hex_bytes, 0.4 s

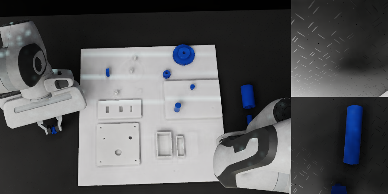R 275 978 205, 0 100 0, 99 0 11, 30. L -239 972 249, 19 71 -68, 96 1 28, 12. Camera 1006, 0 95 33, 100 0 0

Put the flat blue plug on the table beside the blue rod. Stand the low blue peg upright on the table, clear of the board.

8008008008008008009ED7837D48148048F04C3EEB
